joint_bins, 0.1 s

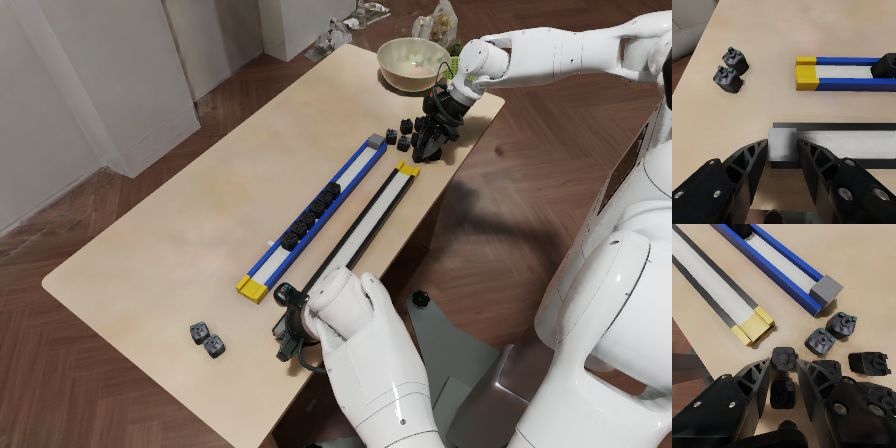R joints -45 -21 25 -82 37 31 41, 449 -328 29, 28 34 -90, 76 -65 0, 30. L joints 91 -36 -65 -116 -92 38 55, 395 270 34, 50 5 -87, 9 -100 0, 33. Camera 117 498 799, 37 -50 -78, -80 -60 0

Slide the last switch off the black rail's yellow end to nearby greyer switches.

128 128 128 128 127 127 129 130 128 128 128 128 127 128 129 137
